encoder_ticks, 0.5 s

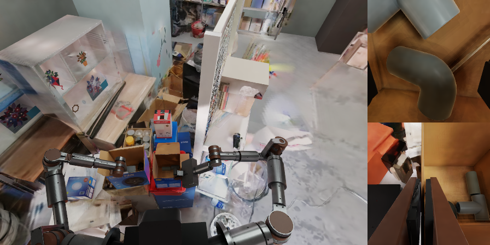R joints -12 58 13 -112 79 53 2, 329 -39 426, 5 71 -70, 100 -3 5, 3. L joints -12 56 34 -114 -86 67 -97, 409 310 265, 3 15 -99, 10 -98 -14, 72. Camera -72 -57 1453, 62 -4 -78, -6 -100 0
1911,2706,2201,771,2946,2653,2071,3,1913,2686,2440,747,1067,2813,946,72

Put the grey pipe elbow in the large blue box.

1904,2700,2199,769,2945,2644,2059,0,1856,2677,2409,734,1000,2857,970,72
